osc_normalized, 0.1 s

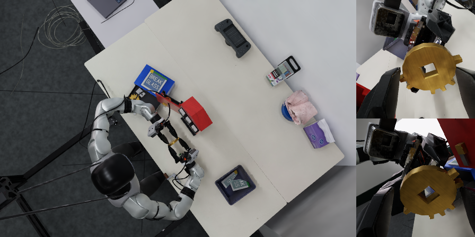R 270 -19 152, -1 98 20, 86 11 -50, 59. L 269 3 156, 3 -98 -19, -80 9 -59, 50. Camera 229 -99 1504, 9 12 -99, 80 -60 0

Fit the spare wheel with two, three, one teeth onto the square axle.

[0.000, -0.002, 0.004, 0.000, 0.000, 0.000, -0.44, 0.000, 0.000, 0.000, 0.000, 0.000, 0.000, 0.15]
